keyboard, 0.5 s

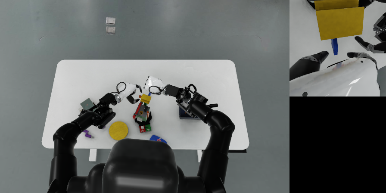R 14 1088 506, -17 97 15, -88 -22 43, 35, tips -19 112 203, -19 172 220, -32 110 174, -53 115 167, -72 125 156. L -48 1106 481, 73 68 -11, 30 -17 94, 39, tips 30 111 190, 32 184 200, 39 126 149, 60 131 142, 82 135 135. Camera 1221, -2 92 40, 100 2 0

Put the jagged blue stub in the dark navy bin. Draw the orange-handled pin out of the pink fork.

R> a3 f6 s5 x3 L> d2 f5 x1
